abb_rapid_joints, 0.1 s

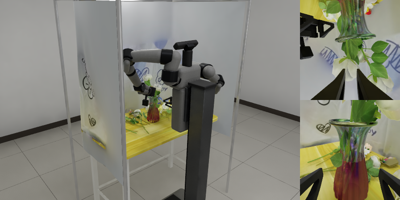R joints 4 68 -36 -93 54 -51 -46, 379 -205 158, 53 85 6, 85 -53 -1, 79. L joints -91 36 -120 -109 -107 25 -13, 369 -46 279, 50 -75 -44, 85 51 9, 16. Camera -1062 1170 907, 72 -60 -34, -64 -77 0
T_ROB_R: MoveAbsJ [4.2,67.5,-36.0,-92.9,54.3,-51.3,-46.3], vmax, fine, tool0;
T_ROB_R: g_MoveTo 78.9;
T_ROB_L: MoveAbsJ [-91.3,35.8,-120.2,-109.4,-106.7,25.0,-12.9], vmax, fine, tool0;
T_ROB_L: g_MoveTo 15.7;

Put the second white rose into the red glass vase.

T_ROB_R: MoveAbsJ [4.5,67.2,-35.5,-92.6,54.5,-52.0,-46.7], vmax, fine, tool0;
T_ROB_R: g_MoveTo 80.3;
T_ROB_L: MoveAbsJ [-91.1,35.7,-120.3,-109.2,-107.2,25.1,-12.7], vmax, fine, tool0;
T_ROB_L: g_MoveTo 16.6;
